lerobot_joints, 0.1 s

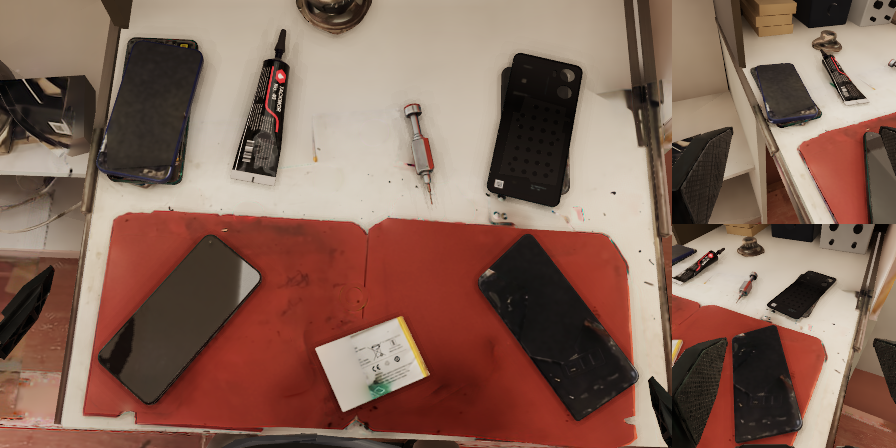R joints 24 -19 -69 -38 32 42 74, 161 -271 148, 88 39 -27, 40 -92 -3, 82. L joints 5 26 58 -32 -17 50 -72, 230 272 133, 88 -40 -26, -39 -92 7, 82. Camera 97 -1 676, 30 1 -95, 4 -100 0
{"right_j1.pos": 23.8, "right_j2.pos": -19.1, "right_j3.pos": -68.8, "right_j4.pos": -38.1, "right_j5.pos": 31.8, "right_j6.pos": 42.2, "right_j7.pos": 74.0, "right_grip.pos": 100, "left_j1.pos": 4.7, "left_j2.pos": 25.9, "left_j3.pos": 58.4, "left_j4.pos": -32.4, "left_j5.pos": -16.8, "left_j6.pos": 50.0, "left_j7.pos": -71.9, "left_grip.pos": 100}

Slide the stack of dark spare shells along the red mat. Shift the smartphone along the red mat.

{"right_j1.pos": 23.8, "right_j2.pos": -19.9, "right_j3.pos": -65.7, "right_j4.pos": -39.1, "right_j5.pos": 29.7, "right_j6.pos": 42.5, "right_j7.pos": 73.1, "right_grip.pos": 100, "left_j1.pos": 6.0, "left_j2.pos": 25.4, "left_j3.pos": 56.0, "left_j4.pos": -35.1, "left_j5.pos": -16.0, "left_j6.pos": 50.8, "left_j7.pos": -71.0, "left_grip.pos": 100}
